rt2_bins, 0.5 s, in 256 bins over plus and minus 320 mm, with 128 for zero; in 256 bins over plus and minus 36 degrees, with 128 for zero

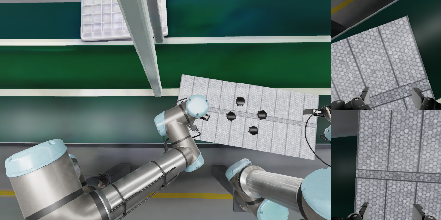R 392 -674 78, 8 -1 -100, 12 99 0, 74. L 399 -108 75, 4 -7 -100, 49 87 -4, 74. Camera 294 2 993, 13 3 -99, 0 -100 -3

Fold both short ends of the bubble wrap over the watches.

0 128 116 127 128 135 124 38 129 141 127 134 132 159 39
